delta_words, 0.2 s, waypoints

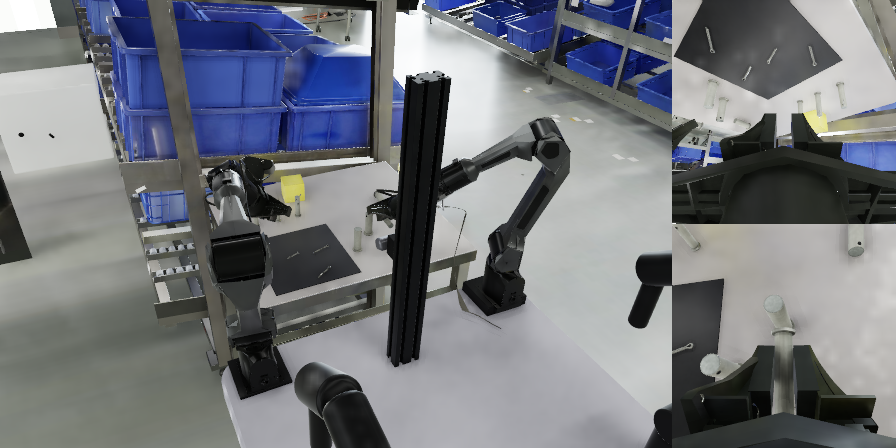R 124 780 1183, -38 71 59, 91 18 37, 13. L -159 702 1070, 23 77 59, -93 0 36, 15. Camera 870, 0 56 83, 100 0 0

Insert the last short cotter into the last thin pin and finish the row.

R left 16 up 37 away 11 tipnear 6 cw 9 tipleft 16 close 13 L right 0 open 1
